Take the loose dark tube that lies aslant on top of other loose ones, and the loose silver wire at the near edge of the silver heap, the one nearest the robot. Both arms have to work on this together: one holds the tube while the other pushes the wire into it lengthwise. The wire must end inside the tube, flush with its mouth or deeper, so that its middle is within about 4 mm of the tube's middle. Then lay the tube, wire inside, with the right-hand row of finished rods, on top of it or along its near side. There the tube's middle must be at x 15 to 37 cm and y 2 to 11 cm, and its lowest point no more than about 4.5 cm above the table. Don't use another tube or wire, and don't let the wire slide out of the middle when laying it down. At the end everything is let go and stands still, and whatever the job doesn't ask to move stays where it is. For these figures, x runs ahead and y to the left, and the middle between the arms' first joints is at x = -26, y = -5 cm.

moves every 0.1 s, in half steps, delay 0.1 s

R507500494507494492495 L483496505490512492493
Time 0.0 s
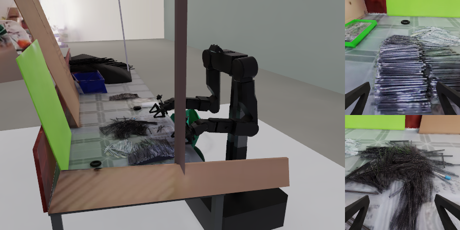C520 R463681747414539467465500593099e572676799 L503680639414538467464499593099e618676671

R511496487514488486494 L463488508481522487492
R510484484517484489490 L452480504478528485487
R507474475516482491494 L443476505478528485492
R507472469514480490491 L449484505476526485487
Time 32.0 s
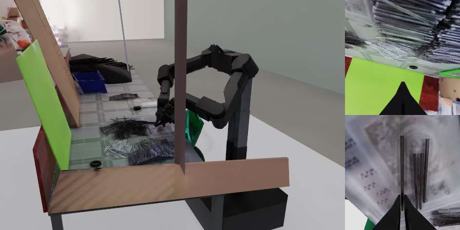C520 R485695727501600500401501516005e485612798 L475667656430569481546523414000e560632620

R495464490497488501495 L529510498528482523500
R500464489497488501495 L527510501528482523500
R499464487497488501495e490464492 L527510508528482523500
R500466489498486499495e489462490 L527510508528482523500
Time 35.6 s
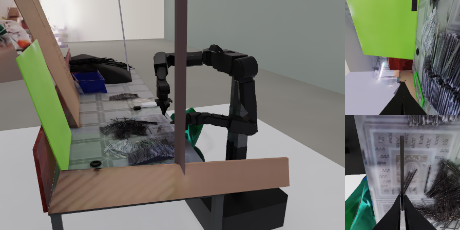C520 R486669712500600500404501471005e479587782 L496666669406502465502600501000e617677676

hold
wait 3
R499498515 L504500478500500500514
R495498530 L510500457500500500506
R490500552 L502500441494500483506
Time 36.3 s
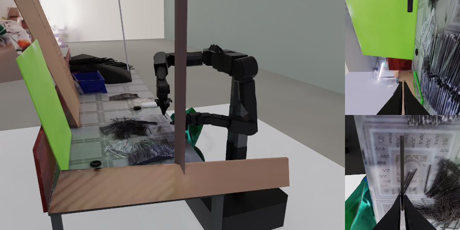C520 R485669713501600500404501471005e479586784 L496667668406503466502600502004e617677675

R491500565 L495498438488500470500
R492502574 L478464460482508480500
R494504579 L465446472474514488500
R497508554 L477458481480510497500
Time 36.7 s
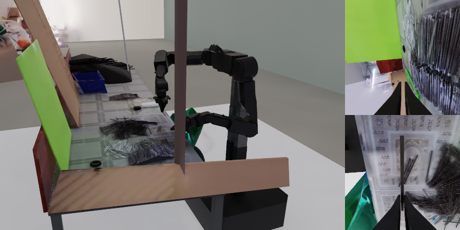C520 R483667724501600499404500472005e481585794 L496672660408522468526596493005e615676667

R502508548 L479472494483512494500
R504506548 L475482497479516482500
R504506542 L466468489472518483500
R501508526 L462458488471516485500
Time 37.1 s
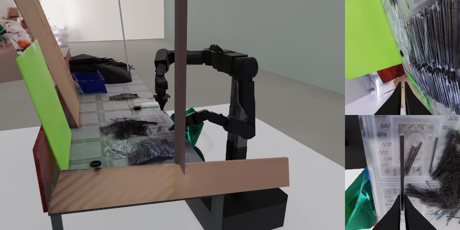C520 R482667732501600499404500472005e482584802 L493673660409532473538590478005e608674657

R506508507 L466472494473518481500
R508508503 L465470496474520484500e429458421
R508508503 L467474490473518481500
R508508503 L467478490472518479504
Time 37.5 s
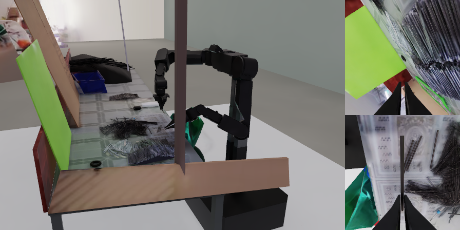C520 R481668734500600499404500473005e483584804 L488671659412543478548577458005e595667643

R508506503 L465482491471516481505
R504504501 L466486488472516479500
L467488486472516477500
L466484483472516479500
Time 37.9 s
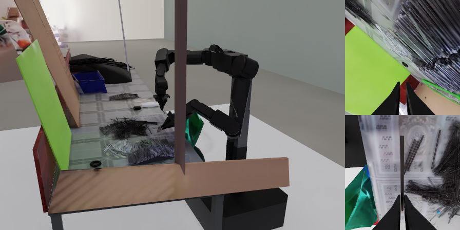C520 R482668734500600500404500472005e483584804 L483671660419555481554558439009e580657632

L466484481472516479500
L468488482472516479500
L467488479470514478500
L468488477470514478500
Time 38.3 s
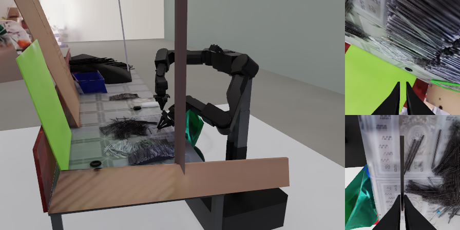C520 R482668734500600500404500472005e483584804 L478672660427566480554537424009e565642625

L468490484472516477500
L470494483473516475500
L469502491475518476500
L467504498477518477500
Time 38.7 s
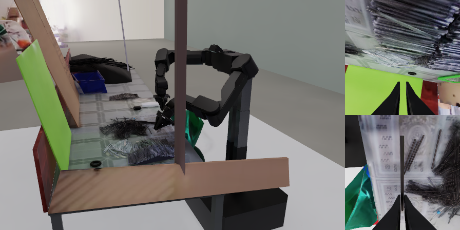C520 R482668734500600500404500472005e483584804 L473673659438575477547512413009e551626623

L468506507480518473500
L466502507479520475500
L464500500479518477500
L467504498479516475500
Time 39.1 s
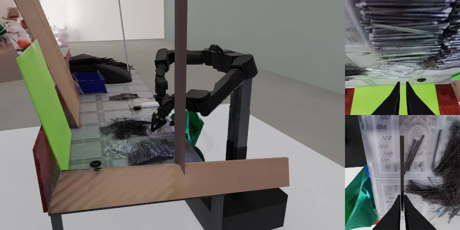C520 R482668734500600500404500472005e483584804 L469677662450583475533492406009e539612628

L468504501477518475500
L464500500477518477500
L462498499479516477500
L465500498479516477500
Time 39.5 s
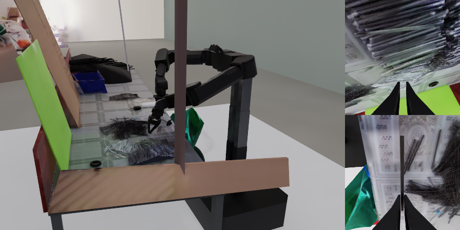C520 R482668734500600500404500472005e483584804 L465681665464589470515474405009e529603638

L465500498479516477500
L463500497479516477500
L460498498479516477505
L458496497478516479505
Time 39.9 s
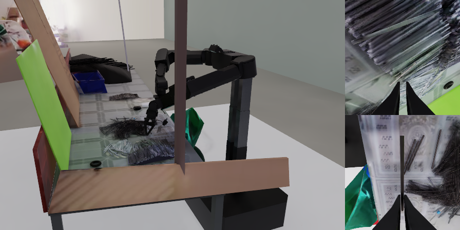C520 R482668734500600500404500472005e483584804 L461686668479591464493461408010e521598651

L457494495477516481500
L457494495478516479500
L460498494480516480500e491528559
L463504495479516482500e496542558
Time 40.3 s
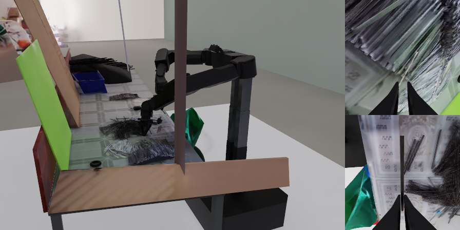C520 R482668734500600500404500472005e483584804 L454687670488587452469451419013e517599665

L485528505496514488500
L485524505498520499500
L490512498500520500500
L496506494500510500500e506516479
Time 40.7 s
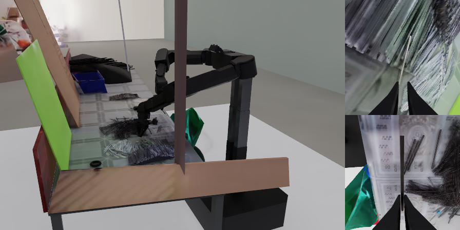C520 R482668734500600500404500472005e483584804 L450690672486585449454449427013e516604672

L498508495500508500500e506518477
L506522502510508497500
L501518496501514496500
L498512495501516498500
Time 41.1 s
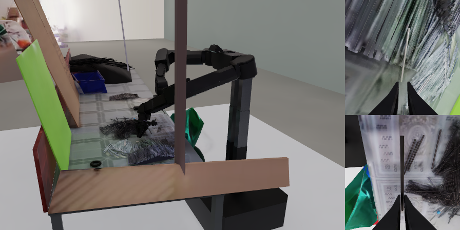C520 R482668734500600500404500472005e483584804 L449692673481585451447449432013e517606670

L496510492500512500500
L502506490
L504504489
L504504489
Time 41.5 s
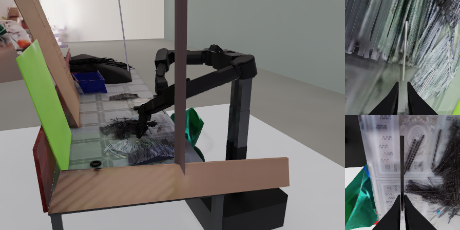C520 R482668734500600500404500472005e483584804 L448693674477585453442449436013e517606670

L504504489
L504504489
L503502491
hold
hold
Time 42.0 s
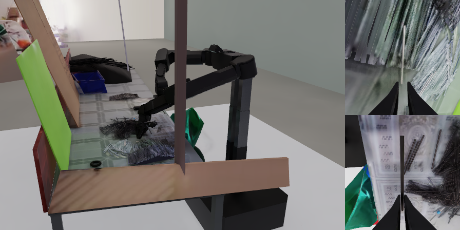C520 R482668734500600500404500472005e483584804 L448693672477585452443449436013e517607669

hold
hold
L501506498499504497500
L501512496498508495500
L500510494497504497500
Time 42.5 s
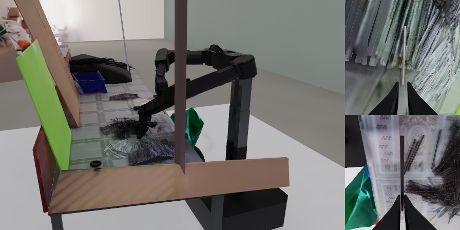C520 R482668734500600500404500472005e483584804 L448694672478585453440450438013e517607669

L497506490
L496506494
L497506497
L498504499
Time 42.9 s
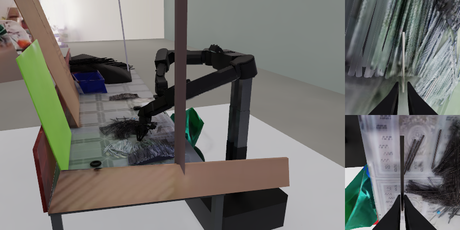C520 R482668734500600500404500472005e483584804 L449696670478585452439450439013e517608669

L497500503
L495498502
L495498502
L496498505
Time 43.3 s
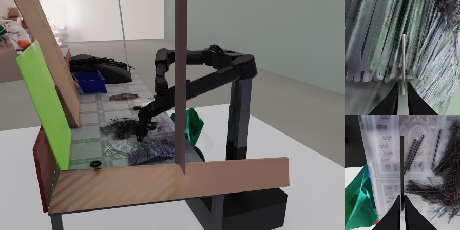C520 R482668734500600500404500472005e483584804 L449697669478585452439450438013e517608670

L500500506
hold
hold
hold
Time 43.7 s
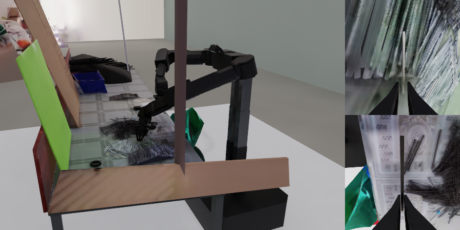C520 R482668734500600500404500472005e483584804 L448697670478585452439450439013e517609670

L498502499500502500496
L496506499
L496506499
L495504496
L495500496
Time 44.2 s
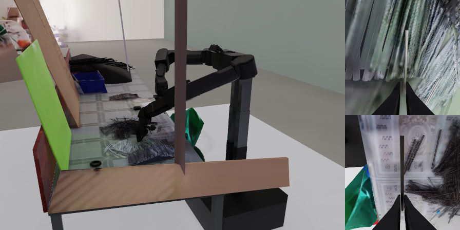C520 R482668734500600500404500472005e483584804 L448698670478585452438450439008e517609671

L495498496
L497498497
hold
hold
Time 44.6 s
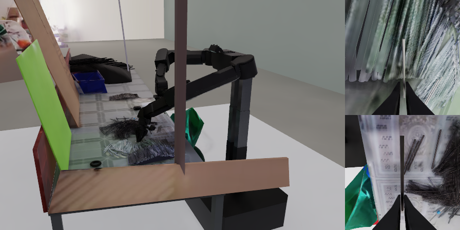C520 R482668734500600500404500472005e483584804 L448698670478585452439450439008e517610672

hold
hold
L498500499
L496498499
L498500499500498500492
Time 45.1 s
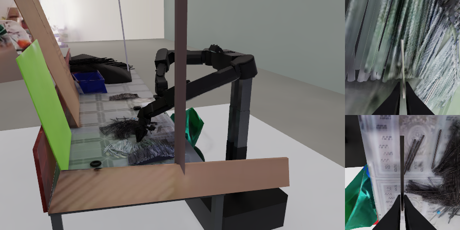C520 R482668734500600500404500472005e483584804 L447698670478585452439450439008e517610672

L499500497500498500492
hold
hold
hold
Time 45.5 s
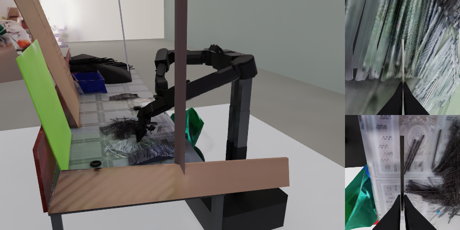C520 R482668734500600500404500472005e483584804 L447698669478585452439449439001e517610672

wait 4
L501494498
L500488500
L501476503
L501466503
L502456505
L500444506
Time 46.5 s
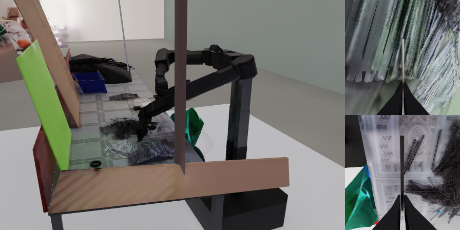C520 R482668734500600500404500472005e483584804 L449696669479585451439450439001e517608670

L493454508
L491472507
L494486504
L494486504
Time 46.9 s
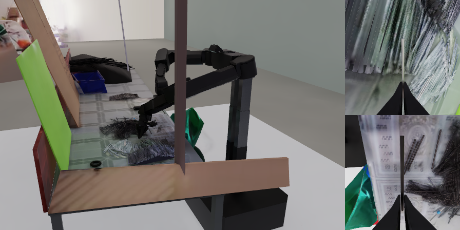C520 R482668734500600500404500472005e483584804 L449692670479585452439450439001e517604666

L494486504
L494486504
L493486502
L494488498
L499494497
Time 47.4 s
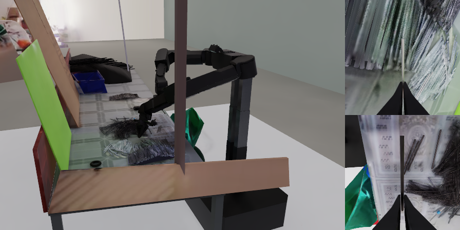C520 R482668734500600500404500472005e483584804 L449691671478585452438450439001e517604666

hold
hold
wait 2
L512482491500484500499
L525466484500466500499
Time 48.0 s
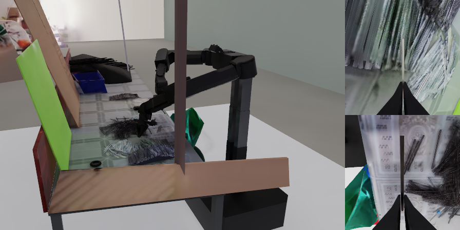C520 R482668734500600500404500472005e483584804 L450690670479585452440450437001e517603665

L526458482501464503499
L526462486502466501499
L526476493509474510499
L520484497515480523499
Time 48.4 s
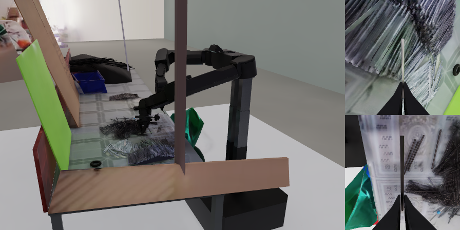C520 R482668734500600500404500472005e483584804 L455682666492585448461449423001e518600659

L525490494519482524499
L524492498519484524499
L524494505521484525499e522498451
L528500506521484525499e524504451
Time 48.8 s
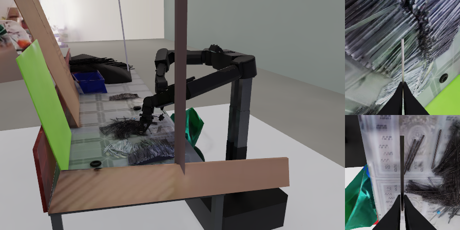C520 R482668734500600500404500472005e483584804 L458678663483589457486455412001e523599647

L525494501517486523499
L525494501519484524499
L527502501519482524499
L537516505521484523499
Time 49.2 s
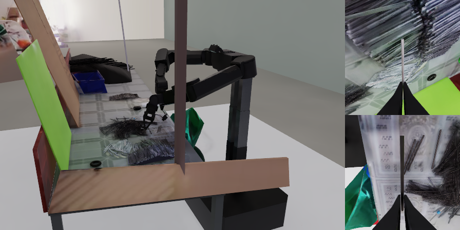C520 R482668734500600500404500472005e483584804 L460673660469588464509465407001e528599637

L538516506521484523499
L535508502521482523499
L530506505521482523499
L530508507521484523499
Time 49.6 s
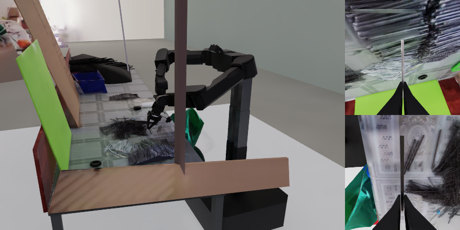C520 R482668734500600500404500472005e483584804 L465671659456585470528482406001e537608628

L531508503521482523499
L532508501521480525499
L529506502521482525499
L533508504521482523499
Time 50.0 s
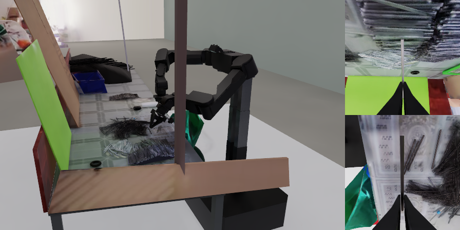C520 R482668734500600500404500472005e483584804 L468669657443578474544502410001e546620624

L532506499521480525499
L532506501521480525499
L533512508523484523499
L533512514525486524499
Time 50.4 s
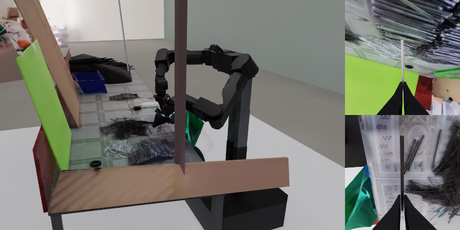C520 R482668734500600500404500472005e483584804 L472667655432569475554523419001e558635624

L534514519526484527499
L532514524526486527499
L532516529529486526499
L533514521527484525499
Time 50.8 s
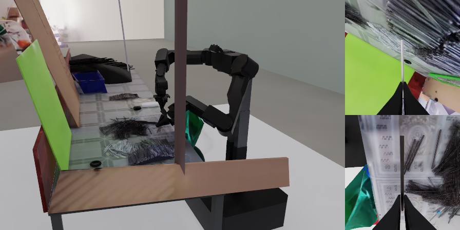C520 R482668734500600500404500472005e483584804 L477667656421557476555547431001e572652631

L533514521527486525499
L533514521527486525499
L536518518527484525499
L534518519527484525499
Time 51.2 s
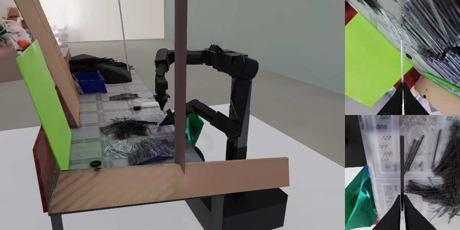C520 R482668734500600500404500472005e483584803 L481665658413542475549568445001e586666643

R501498485 L536520518528484523499
R504498472 L535516515528484523499
R506498462 L535516515527484525499
R504498461 L533518514525484524499
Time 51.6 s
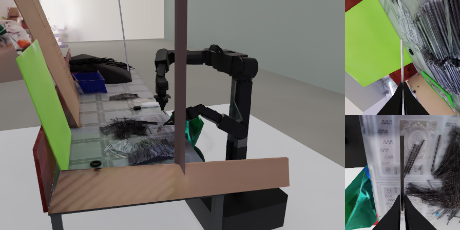C520 R483668731500600500405500470005e482584801 L486665659408527472536586463001e599674658

R498498465 L535524515527484520499
R499498463 L534526512527484520499
R499498461 L534528512527482520499
R500498460 L534536512527482519499
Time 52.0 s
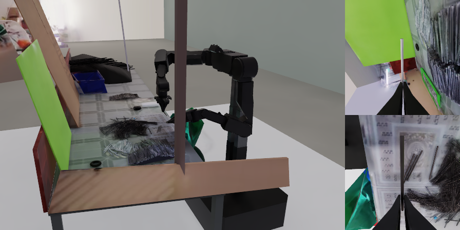C520 R484668725500600501405500470005e481584794 L491662661407511465518597482001e609677671

R500498460 L533536514527484519499e544500544
R501496458 L531536514525484518499e538498529
R501496462 L517534528511494506499
R500496466 L507538545507502494499
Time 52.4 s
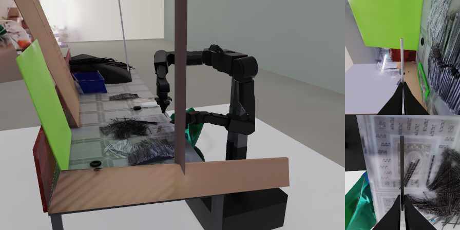C520 R485668718499600501405500469005e480585788 L496662661411500455500600499001e615678679

R499496474 L502528546502502494499
R498496478 L503522539e503500499
R499496480 L505528532505502493499e505498487
R499496480e499494485 L502524530502504494499
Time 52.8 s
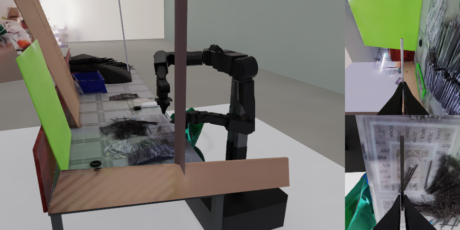C520 R485668715499600501405500469005e479585784 L496664667411501455500600501001e615678681

R501496481e499492485 L500518523
R497496486 L499518527
R493494491 L498518529e496500492
R489494494 L499516527e496500488
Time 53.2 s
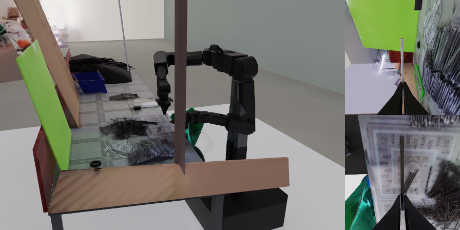C520 R487668712501600500405501470005e479585782 L496665669411502454501600501001e615678680

R489494494 L499518521500506496499
R490496498 L498512506
R490496498 L498510506
R491496501 L497510508
